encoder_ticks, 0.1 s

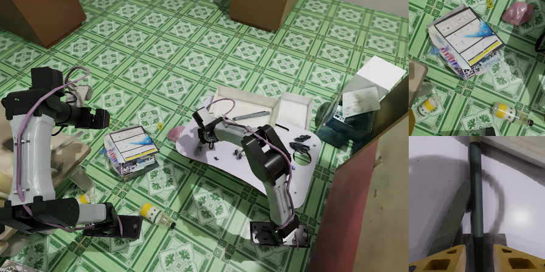R joints 39 123 84 -28 13 26, 401 -36 26, 44 7 -90, 17 -99 1, 20. L joints 12 77 97 -83 6 11, 274 351 310, 45 -2 -89, -2 -100 1, 94. Camera -127 -47 896, 52 3 -85, 5 -100 -1
2490,3445,3005,1730,2193,2345,20,2188,2925,3147,1098,2119,2179,94

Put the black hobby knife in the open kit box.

2488,3457,3007,1741,2192,2342,19,2188,2925,3147,1098,2119,2179,94
